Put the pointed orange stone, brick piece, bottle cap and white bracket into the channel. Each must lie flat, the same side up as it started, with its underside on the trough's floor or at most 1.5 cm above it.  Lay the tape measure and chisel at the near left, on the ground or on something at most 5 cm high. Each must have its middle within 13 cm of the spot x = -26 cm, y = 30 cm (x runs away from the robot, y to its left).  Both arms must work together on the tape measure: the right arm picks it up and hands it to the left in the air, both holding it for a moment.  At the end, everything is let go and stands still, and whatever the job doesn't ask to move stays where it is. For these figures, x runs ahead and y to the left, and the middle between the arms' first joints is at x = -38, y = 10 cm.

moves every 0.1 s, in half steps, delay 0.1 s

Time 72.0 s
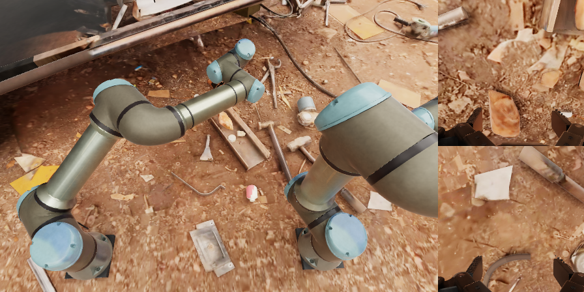C558 R660698362500600500407500536087 L503716472474591534421500439087

L451506579
L460504558500496500500
L474504534
L489502515
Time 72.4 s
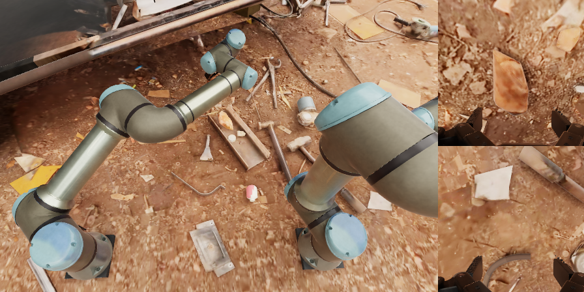C558 R660698362500600500407500536087 L495717486473591533422500437087

L498502504
hold
hold
hold
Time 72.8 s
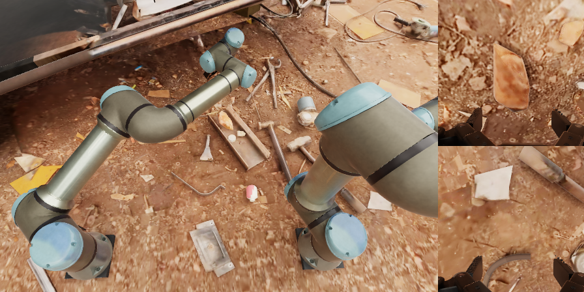C558 R660698362500600500407500536087 L494717487473591533423500437087

L504512500500502500500
L510522503500506500500
L512530505500508500500
L510532503
L504534500
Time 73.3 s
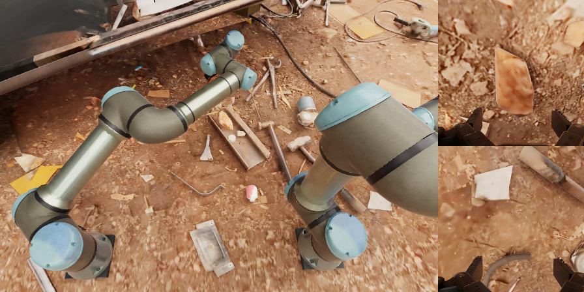C558 R660698362500600500407500536087 L495720488474591534421500439087

L502534498
L500534498
L502534498
L502528498
